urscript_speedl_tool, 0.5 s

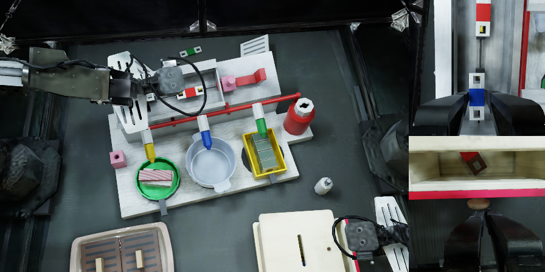R 313 746 92, -27 96 -1, -7 -1 100, 0. L -153 633 387, 10 89 44, 23 41 -88, 20. Camera 805, -2 91 42, 100 2 0

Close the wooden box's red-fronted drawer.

speedl(in_tool([0.038, 0.001, 0.010, -0.01, 0.00, 0.02]), a=5) # right
rq_move(255) # right
speedl(in_tool([0.000, 0.000, 0.000, 0.00, 0.00, 0.00]), a=5) # left
rq_move(255) # left
